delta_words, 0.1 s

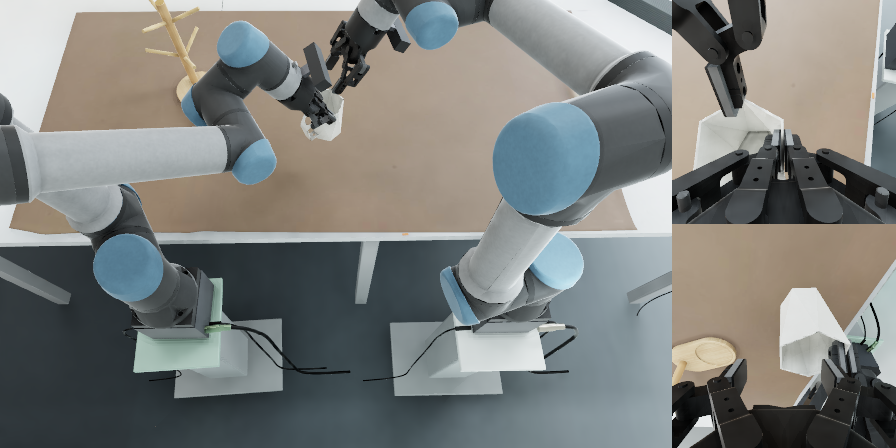R -8 754 705, -50 85 -16, 25 -4 -97, 65. L -21 794 629, 49 86 16, 25 4 -97, 3. Camera 1035, 0 91 42, 100 0 0

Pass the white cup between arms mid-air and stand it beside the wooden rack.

R right 1 up 3 away 2 tipaway 0 open 20 L close 3
